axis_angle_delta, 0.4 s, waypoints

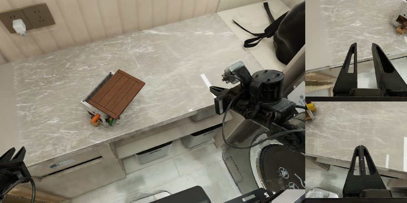R 343 -264 191, 84 20 -50, 23 -97 0, 0. L 326 281 192, 85 -15 -50, -18 -98 0, 22. Camera 81 10 675, 49 -16 -85, -31 -95 0

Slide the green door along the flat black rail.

right position: 0.0 0.0 0.0; rotation: -0.19 0.98 0.02 0.1
left position: 0.0 0.0 0.0; gripper: 2.6
